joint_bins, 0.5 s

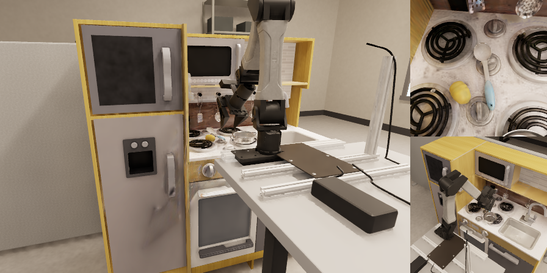R joints -13 96 42 2 -20 -15, 352 -34 85, 64 21 -74, 19 -98 -11, 62. Camera -551 358 328, 91 -29 -28, -30 -95 0

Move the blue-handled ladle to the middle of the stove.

128 127 127 128 129 128 255
